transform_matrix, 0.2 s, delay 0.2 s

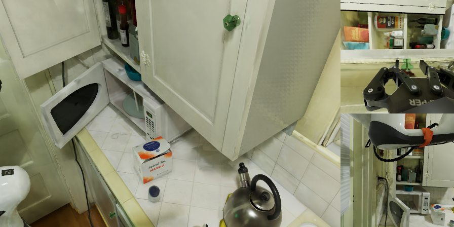R 421 328 720, 78 -63 -6, -6 3 -100, 55. Camera -120 -636 944, 67 36 -65, 47 -88 0
matrix: -0.626 -0.056 0.778 0.421 -0.780 0.030 -0.625 0.328 0.011 -0.998 -0.062 0.720; gripper: 0.055

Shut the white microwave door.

matrix: -0.624 -0.070 0.779 0.384 -0.781 0.023 -0.624 0.354 0.026 -0.997 -0.069 0.706; gripper: 0.056
